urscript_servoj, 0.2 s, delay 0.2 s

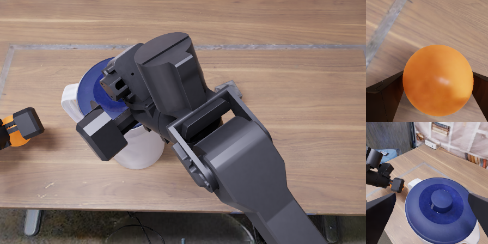R joints 37 110 125 -46 -7 -3, 414 94 362, 60 61 -51, 71 -71 -1, 86. L joints 21 115 81 -24 10 -6, 473 398 65, 55 3 -83, 34 -92 20, 67. Camera 152 1 794, 43 0 -90, 0 -100 0
servoj([0.6513, 1.9231, 2.1840, -0.8001, -0.1242, -0.0536]) # right
rq_move(0) # right
servoj([0.3678, 2.0098, 1.4135, -0.4111, 0.1727, -0.1013]) # left
rq_move(55) # left

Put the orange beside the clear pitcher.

servoj([0.3010, 1.9456, 1.3050, -0.3591, 0.1496, -0.0858]) # left
rq_move(177) # left
